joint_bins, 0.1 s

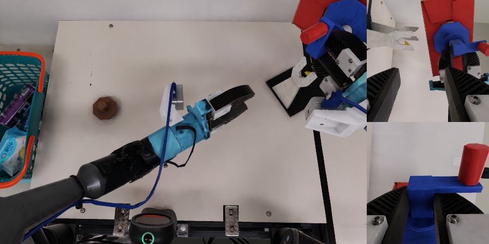R joints -27 63 -46 -95 -47 -7, 363 -268 305, 91 36 -21, 18 11 98, 26. L joints -54 100 -49 9 -46 -100, 290 -142 227, 51 -86 2, 4 4 100, 53. Camera 110 -32 700, 27 1 -96, 1 -100 -1

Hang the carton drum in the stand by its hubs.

129 129 136 137 130 114 0 128 128 128 128 128 128 147
